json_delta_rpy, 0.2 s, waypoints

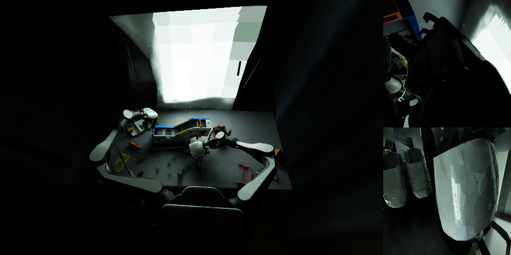R 349 19 14, -22 -4 -98, 18 -98 0, 6, tips 31 87 70, 33 55 74, 27 73 8, 43 70 -3, 56 69 -17. L 441 323 155, -38 -36 -85, 88 -43 -21, 0, tips 28 -81 75, 28 -54 76, 22 -72 16, 38 -71 6, 54 -70 -5. Camera -198 31 1221, 54 4 -84, 9 -100 2

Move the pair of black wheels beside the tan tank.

{"right": {"position": {"x": -0.2, "y": 0.1, "z": -0.1}, "rotation": {"roll": 0.1, "pitch": 0.0, "yaw": 0.0}, "grip": 0.34, "thumb": {"thumb_x": -0.1, "thumb_y": 1.2, "thumb_z": 0.4}, "index": {"index_x": 0.0, "index_y": -1.1, "index_z": 0.5}}, "left": {"position": {"x": 0.1, "y": 0.2, "z": 0.1}, "rotation": {"roll": 0.0, "pitch": 0.0, "yaw": 0.1}, "thumb": {"thumb_x": 0.0, "thumb_y": -0.2, "thumb_z": 0.1}, "index": {"index_x": 0.0, "index_y": -0.1, "index_z": -0.1}}}
